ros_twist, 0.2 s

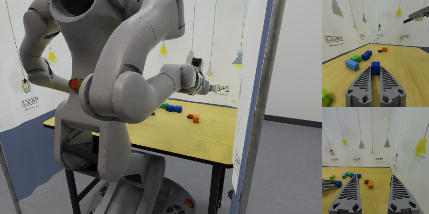R 359 -249 229, 93 3 -37, 3 -100 -1, 119. L 477 64 24, 32 -89 -33, -94 -34 1, 32. Camera -604 -440 529, 86 35 -38, 37 -93 0

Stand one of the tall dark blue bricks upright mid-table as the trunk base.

right_twist: {linear: {x: 0.000, y: 0.000, z: 0.000}, angular: {x: 0.00, y: 0.00, z: 0.00}}
right_gripper: {position: 0.119}
left_twist: {linear: {x: 0.001, y: -0.001, z: 0.003}, angular: {x: 0.00, y: 0.00, z: 0.00}}
left_gripper: {position: 0.000}
